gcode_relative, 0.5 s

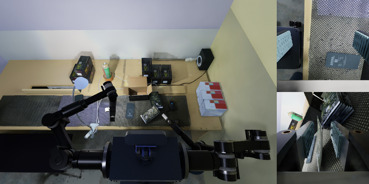R 402 -182 90, 81 55 -20, 11 -48 -87, 26. L 369 249 196, 8 18 -98, 99 8 10, 84. Camera -106 18 1300, 53 2 -85, 1 -100 -2

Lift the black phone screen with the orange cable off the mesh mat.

T1 G91 G1 X-2.9 Y1.3 Z-1.1 A0.8 B-1.0 C-0.3 S26.0
T2 G91 G1 X11.3 Y-16.0 Z-17.4 A-1.2 B-1.7 C9.5 S84.4
